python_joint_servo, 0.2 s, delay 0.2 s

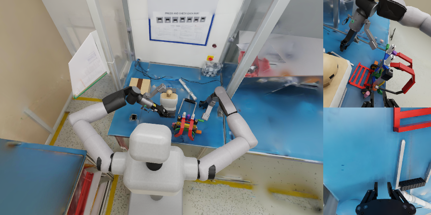R joints 79 56 -84 -75 -24 -51 58, 528 -301 31, 24 18 -95, 28 93 24, 22. L joints -85 46 83 -106 -91 47 -30, 356 -51 183, -12 -81 -58, -91 -13 38, 21. Camera -199 -34 1173, 52 3 -85, 7 -100 1
right.servo_j([1.385, 0.979, -1.458, -1.303, -0.426, -0.885, 1.020])
right.gripper.move(0.022)
left.servo_j([-1.488, 0.811, 1.454, -1.843, -1.581, 0.820, -0.527])
left.gripper.move(0.021)

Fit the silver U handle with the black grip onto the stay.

right.servo_j([1.645, 0.780, -1.791, -1.288, -0.253, -0.734, 1.150])
right.gripper.move(0.023)
left.gripper.move(0.020)
